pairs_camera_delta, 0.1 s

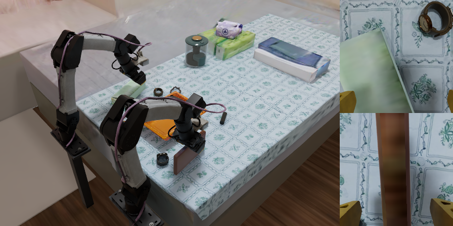R 78 126 1193, 21 59 78, 76 40 -51, 62. L -165 -165 1518, 29 55 78, 67 46 -58, 81. Camera 943, 0 -77 -64

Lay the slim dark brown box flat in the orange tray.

R: position x=+0 y=-3 z=-3 rotation rx=+1.0 ry=-0.1 rz=-0.3 grip=+1 | L: position x=-21 y=-10 z=-3 rotation rx=+2.3 ry=-7.6 rz=-7.1 grip=+5
